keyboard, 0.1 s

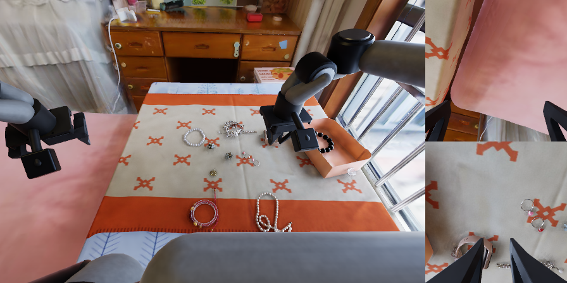R 166 361 346, -1 100 0, -99 -1 -16, 25. L -340 332 295, -10 97 23, -90 1 -44, 89. Base. Camera 438, 0 73 69, 100 0 0

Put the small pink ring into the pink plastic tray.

R> a8 f1 s1 q2
